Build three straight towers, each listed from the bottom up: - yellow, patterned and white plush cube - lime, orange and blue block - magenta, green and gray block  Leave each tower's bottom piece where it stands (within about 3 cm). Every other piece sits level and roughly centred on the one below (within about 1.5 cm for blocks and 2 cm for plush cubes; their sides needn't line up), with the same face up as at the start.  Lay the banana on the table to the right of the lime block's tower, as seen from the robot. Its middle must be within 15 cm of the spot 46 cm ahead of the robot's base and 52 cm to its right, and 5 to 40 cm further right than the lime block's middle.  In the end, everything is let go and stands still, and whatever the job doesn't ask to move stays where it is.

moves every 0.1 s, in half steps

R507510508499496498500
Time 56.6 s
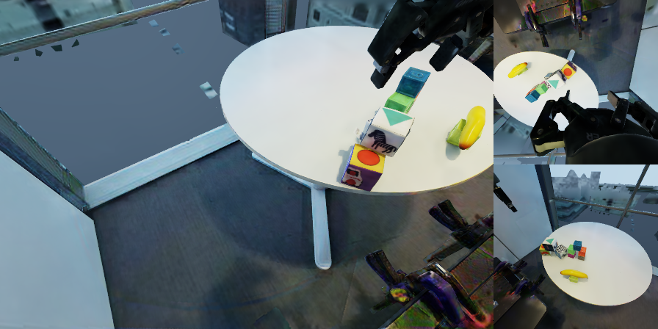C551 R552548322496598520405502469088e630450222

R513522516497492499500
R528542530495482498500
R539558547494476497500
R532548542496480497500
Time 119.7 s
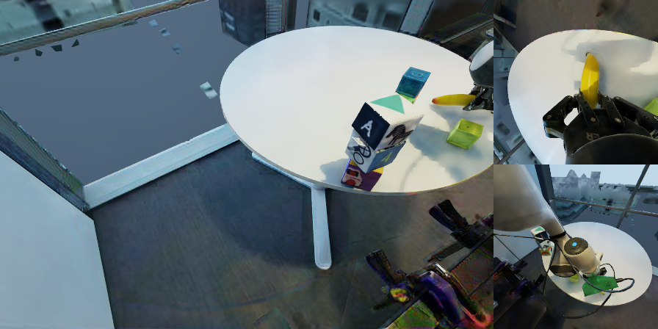C551 R668626402513591540469542414034e638486309

hold
hold
hold
hold
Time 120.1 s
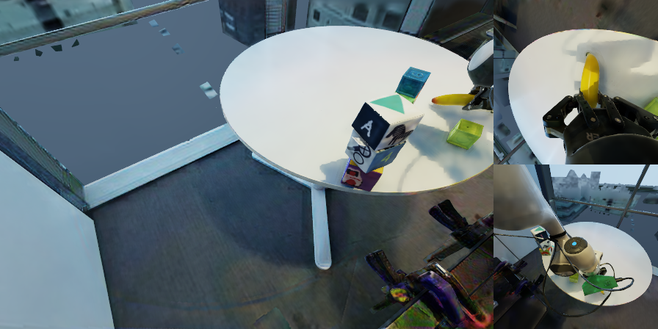C551 R668626402513591540469542415034e638486309

hold
hold
hold
hold
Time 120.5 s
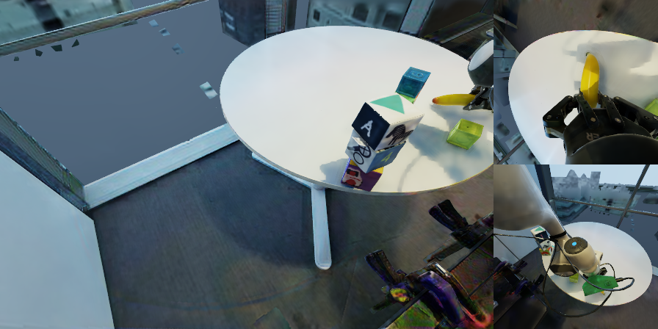C551 R668625402513591540470542414034e637486309

hold
R500500500500500500540
R500500500500500500540
R500498500500500500540
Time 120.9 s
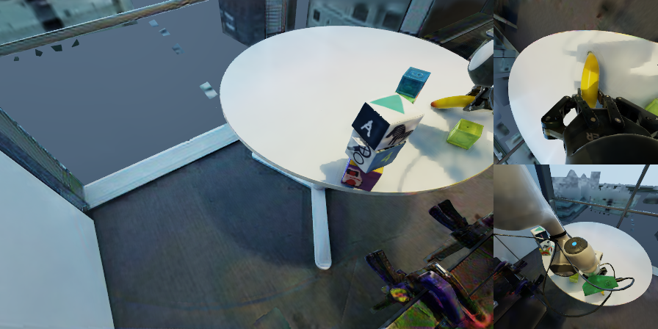C551 R668625402513591540470542414046e637486309

R500498500500500500540
R497488495500500500538
R494478489500500500529
R492460481500500500521
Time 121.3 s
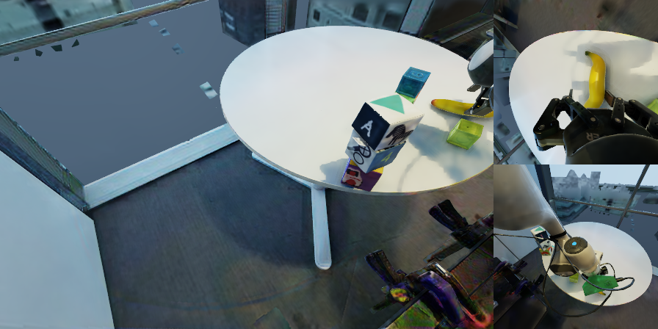C551 R668625403514591540470542415081e637486309

R489444472498500501512
R468436470493486499500
R445436466486474499500
R422438465480462497500
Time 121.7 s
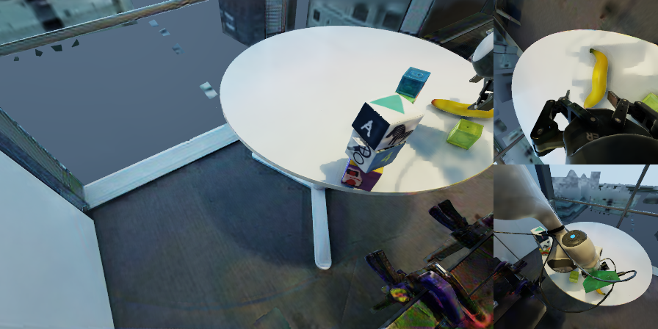C551 R665619403513591540476542412088e635481306

R411440466476454497500
R410442464476450497500
R414444462475450495500
R419444459475450495500
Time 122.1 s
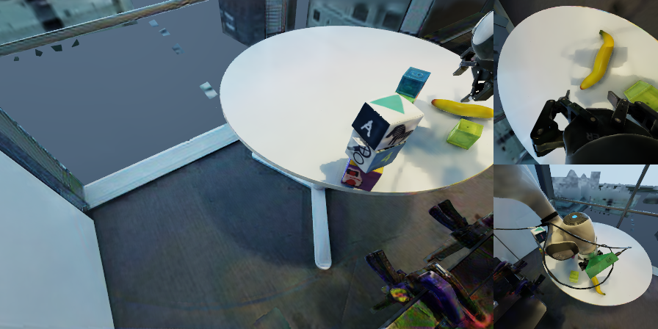C551 R651612403506594534499534406088e631475302

R419444459475448495500
R419444459474448494500
R418444462474448494500
R417444468475448495500
